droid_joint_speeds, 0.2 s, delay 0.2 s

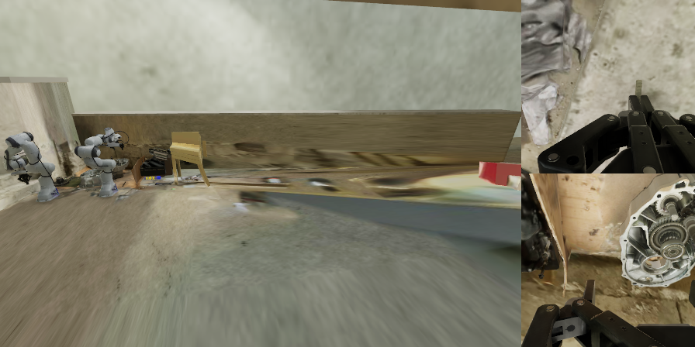R joints -3 -63 -8 -160 -4 127 -8, 352 -363 418, 51 -1 -86, 1 100 -1, 88. L joints -3 -12 65 -156 14 148 34, 209 630 105, 3 -7 -100, -24 97 -8, 5. Camera -2819 -1555 1229, 92 -17 -36, -19 -98 0

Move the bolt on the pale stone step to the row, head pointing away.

[0.00, 0.00, 0.00, 0.00, 0.00, 0.00, 0.00, 0.00, 0.33, -0.45, -0.55, -0.02, 0.32, -0.47, -0.45, 1.00]
